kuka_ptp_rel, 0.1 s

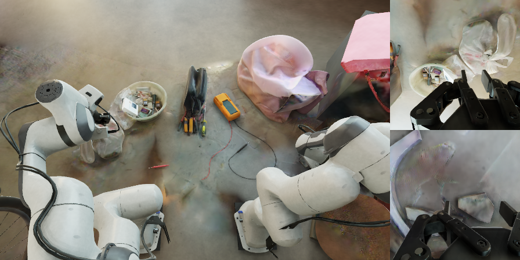R joints -83 12 30 -153 -24 160 35, 264 -563 19, -4 1 -100, 92 39 -3, 82. L joints 13 -53 13 -157 7 120 10, 315 407 335, 26 3 -97, -15 99 0, 31. Camera -120 32 1117, 46 -1 -89, -1 -100 1

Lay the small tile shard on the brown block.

R: PTP_REL {A1 -0.04, A2 0.35, A3 -0.20, A4 -0.05, A5 -0.07, A6 0.52, A7 -0.17}
R: GRIP(82.0)
L: GRIP(30.5)
